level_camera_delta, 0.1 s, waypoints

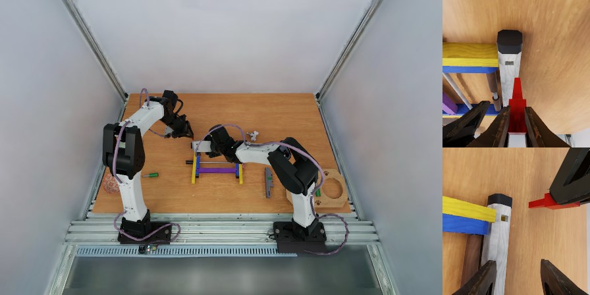R -74 783 486, -55 62 55, -7 -69 72, 36. L -142 761 516, 49 87 3, -3 -2 100, 13. Camera 858, 0 86 51, 100 0 0

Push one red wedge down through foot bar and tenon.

R500500500500501500499 L505504496498500498487
